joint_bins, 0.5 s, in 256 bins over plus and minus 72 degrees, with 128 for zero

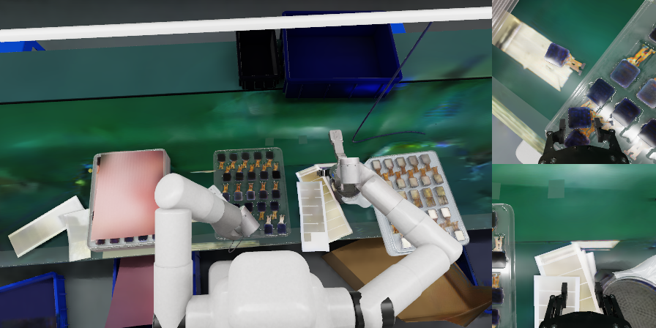R joints 60 60 -70 -99 130 46 -60, 472 -287 102, 34 1 -94, 1 -100 -1, 43. L joints -113 -3 145 -112 140 -40 34, 313 119 29, 20 29 -93, 64 -76 -10, 46. Camera 48 57 1271, 38 -2 -93, -5 -100 0

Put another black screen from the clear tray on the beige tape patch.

128 128 128 128 128 128 128 154 131 129 128 129 131 127 129 170
